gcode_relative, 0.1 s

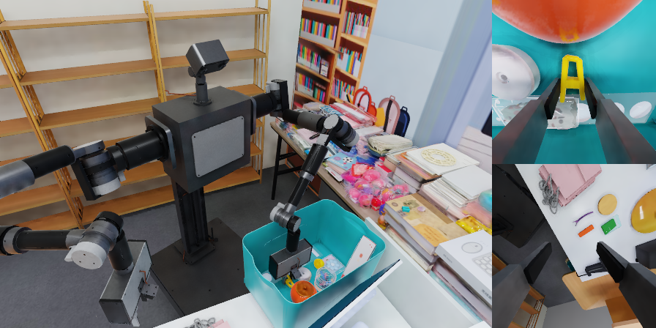R 436 -469 301, 0 0 -100, 72 -69 0, 54. L 504 22 19, 0 0 -100, -19 -98 0, 26. Base. Camera 901 -538 997, -62 55 -56, 66 75 0

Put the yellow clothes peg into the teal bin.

T1 G91 G1 X0.0 Y0.0 Z0.0 A0.0 B0.0 C0.0 S53.9
T2 G91 G1 X0.6 Y-1.5 Z-0.1 A-0.3 B-0.1 C-0.1 S43.6
